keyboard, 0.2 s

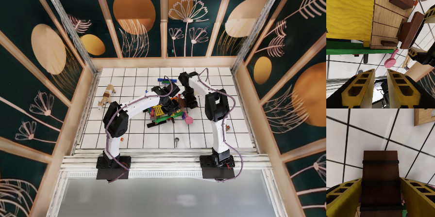R 173 886 565, 16 99 -3, 31 -8 -95, 70. L 64 826 456, 41 91 3, 80 -38 47, 20. Camera 951, -1 86 51, 100 1 0

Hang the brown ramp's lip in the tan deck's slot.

R> d1 f3 s2 k1 x41
